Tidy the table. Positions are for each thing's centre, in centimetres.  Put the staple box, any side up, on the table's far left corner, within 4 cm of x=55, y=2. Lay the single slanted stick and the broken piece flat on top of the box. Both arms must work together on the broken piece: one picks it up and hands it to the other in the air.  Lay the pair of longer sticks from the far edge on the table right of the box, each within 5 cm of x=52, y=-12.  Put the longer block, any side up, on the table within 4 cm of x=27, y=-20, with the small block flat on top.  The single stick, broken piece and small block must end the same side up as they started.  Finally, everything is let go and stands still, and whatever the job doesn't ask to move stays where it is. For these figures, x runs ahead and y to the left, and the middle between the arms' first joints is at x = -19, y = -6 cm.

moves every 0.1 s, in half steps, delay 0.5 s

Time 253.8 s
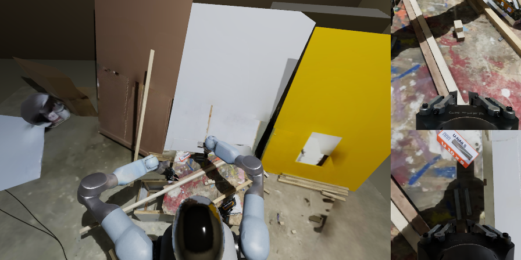C548 R517793436488597522518481596018e578691351 L468785379553585499500499400020e381674318

R594476455496526518500 L607538442500542496500e587554552
R567480468497518514500 L589550447500530498500e574560537
R550488477499514510500 L580554452498520496500
R515494487501506506500 L549550467498510498500
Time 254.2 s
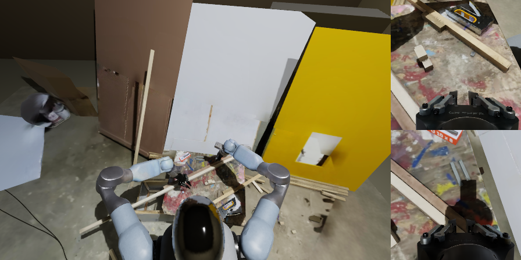C548 R544787424476594522545491589018e608688334 L494791364552582478462499408020e395681332

R506500495e502476500 L530540479
R494502499e495474509 L509524491
L501510494
hold
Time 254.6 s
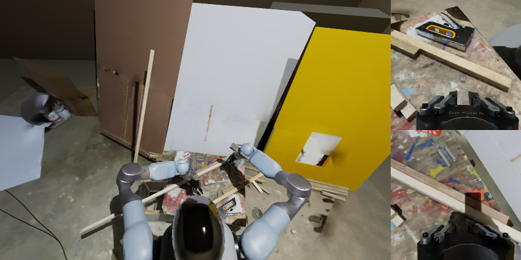C548 R562782416469592524560499580018e622685320 L514799352546581464439500421020e411690341

hold
hold
hold
hold
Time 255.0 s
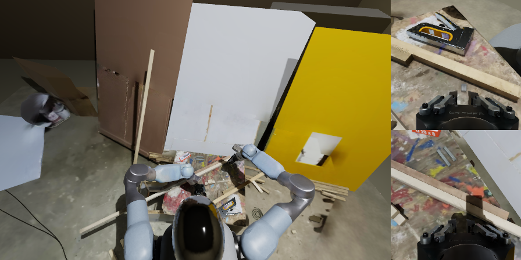C548 R563782415468591525561500579018e624683318 L520806348546580462436500423020e417695343

hold
hold
hold
hold
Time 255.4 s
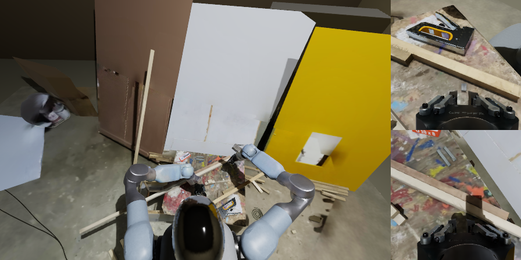C548 R563782415468591525561500579018e624683318 L519806348546581462436500423020e417695343

L504510496
L509518489500504500500
L509522485
L509518489
L507514493
L508510495
L504506498e496516496
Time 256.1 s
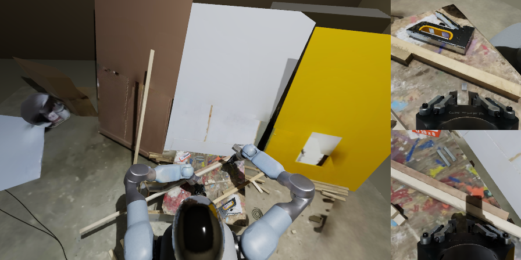C548 R563782415468591525561500579018e623683318 L520807348545581462436500423020e417696343

Le493514495
hold
hold
hold
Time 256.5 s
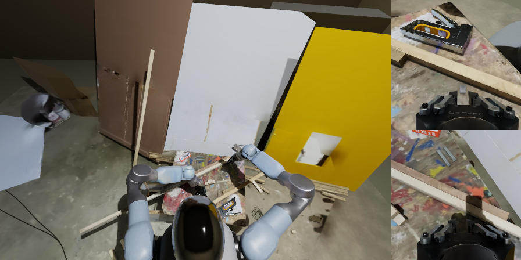C548 R563782415468591525561500579018e623683318 L521810346545581462435500424020e419698344

hold
L500500500500500500479
L500500500500500500479
L500500502500500500488
